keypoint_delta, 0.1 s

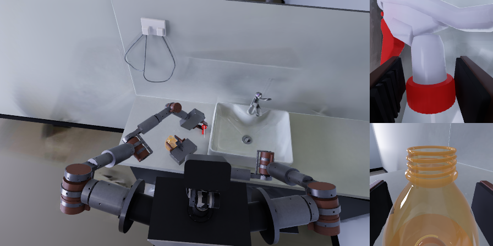R -56 1177 622, -69 8 72, 72 0 69, 61. L 145 1205 751, 76 65 -2, 64 -75 16, 36. Camera 1272, 2 84 54, 100 -2 0

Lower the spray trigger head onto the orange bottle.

R500500500504500504496499496 L491486500489513497510489503
